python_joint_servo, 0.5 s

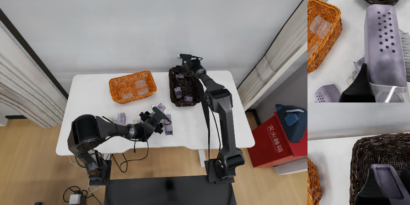R joints 12 138 -118 1 42 16, 583 -146 146, 50 14 -85, 0 -99 -16, 43. L joints -68 96 -42 73 34 -84, 235 32 166, 62 -20 -76, -60 -74 -30, 65. Camera -148 47 1014, 50 -2 -87, -1 -100 1
right.servo_j([0.201, 2.409, -2.066, 0.025, 0.726, 0.273])
right.gripper.move(0.043)
left.servo_j([-1.195, 1.676, -0.726, 1.282, 0.602, -1.474])
left.gripper.move(0.065)

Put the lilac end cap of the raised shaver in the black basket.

right.servo_j([0.201, 2.502, -1.969, 0.024, 0.507, 0.258])
right.gripper.move(0.000)
left.gripper.move(0.024)
